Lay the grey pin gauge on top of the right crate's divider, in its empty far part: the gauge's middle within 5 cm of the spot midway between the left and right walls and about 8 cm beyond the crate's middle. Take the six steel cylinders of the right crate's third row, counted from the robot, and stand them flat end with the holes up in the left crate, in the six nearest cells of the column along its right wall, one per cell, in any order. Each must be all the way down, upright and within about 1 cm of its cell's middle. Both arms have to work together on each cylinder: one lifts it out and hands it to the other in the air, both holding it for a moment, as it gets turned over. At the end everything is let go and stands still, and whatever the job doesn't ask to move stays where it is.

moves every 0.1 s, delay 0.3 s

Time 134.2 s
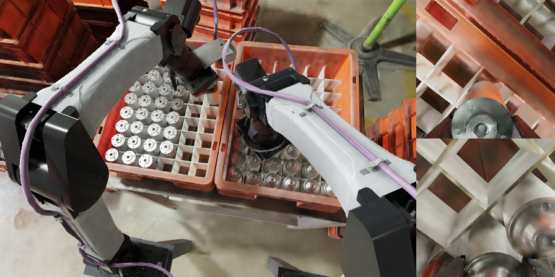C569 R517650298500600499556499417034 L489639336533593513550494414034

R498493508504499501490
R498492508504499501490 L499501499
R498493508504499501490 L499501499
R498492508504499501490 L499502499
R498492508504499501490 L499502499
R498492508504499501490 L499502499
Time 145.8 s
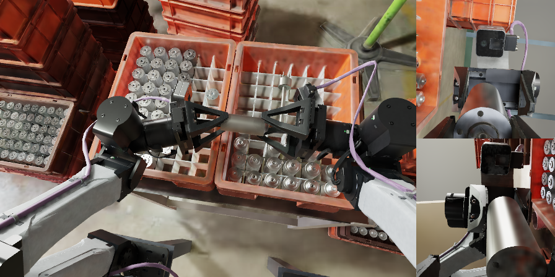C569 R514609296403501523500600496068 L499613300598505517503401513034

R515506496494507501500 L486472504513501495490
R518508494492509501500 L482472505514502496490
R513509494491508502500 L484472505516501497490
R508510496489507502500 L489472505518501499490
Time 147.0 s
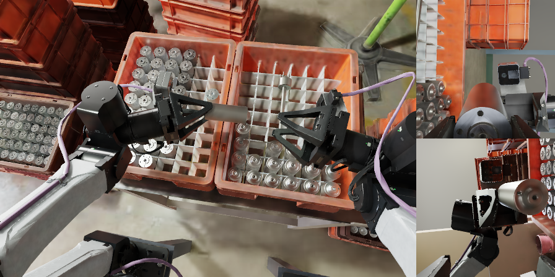C569 R521606295410506544499599486054 L490613309594519530521402495034

R504541496456518479500 L486478527534511540490
R506549493455517475500 L487481527532516543490
R507557490456514470500 L489484524529522544490
R509566487456511466500 L490484520527527545490
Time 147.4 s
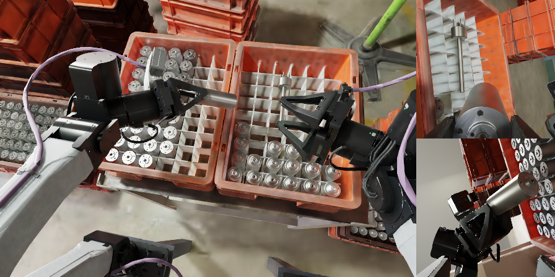C569 R522603299421524556505594467054 L486612316583541538551418475034

R512573484457508462500 L494483514524533543490
R514575481459505459500 L496483511521536542490
R516572478462502457500 L497491507517535536490
R517568476465499456500 L498499504514534531490
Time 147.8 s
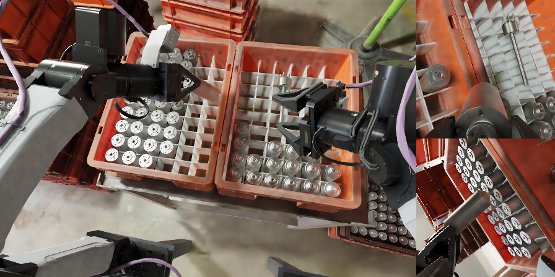C569 R522610303438559553521576439054 L482613324564569534575455451034

R519559475469497460500 L500511501510528523490
R520552475472496463500 L503518502509524518490
R520542475476496469500 L511517504508517510490
R518536475480495474500 L518517506508511504490
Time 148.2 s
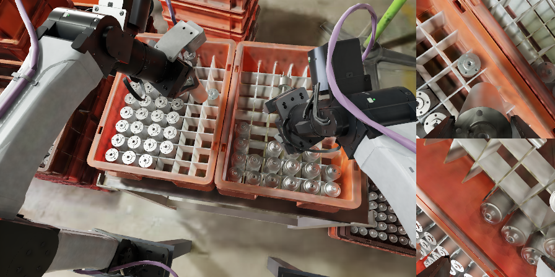C569 R521627304466588532542545421054 L480616325543587524565489425034

R516528475483496480500 L521512508508507499490
R514523475486497485500 L522507512508504496490
R511518477487498489500 L518496516509502494490
R509514477488498491500 L515490518509501494490
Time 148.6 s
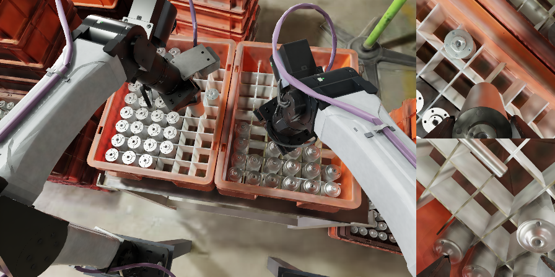C569 R524638303487597519553522418054 L481626321532593517553497415034

R508514477488498493500 L512487517509500494490
R507514476488498493500 L511487515507500494490
R507514476488498493500 L511487513506500494490
R507514476488498493500 L510487512506500494490
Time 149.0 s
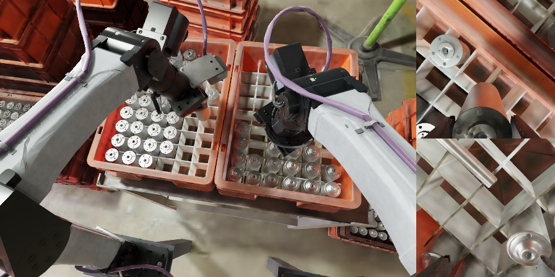C569 R525640303492598517554519418054 L484630321532593518550499414034

R507514476488498493500 L510487512506500494490
R506514476488498494500 L510487512506500494490
R506514476488499494500 L510486512506500494490
R506513477488499494500 L510486512506500494490
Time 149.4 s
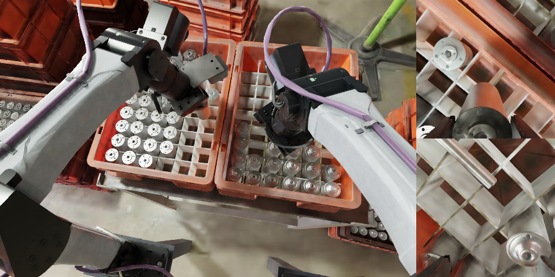C569 R525640303493598517554519418054 L484630322532593519550500414034

R507512477488499494500 L510486511505500495490
R507512478488499495500 L509487509505501495490
R506511478489499495500 L509487509504501495490
R506510479489499495500 L508487509504501495490
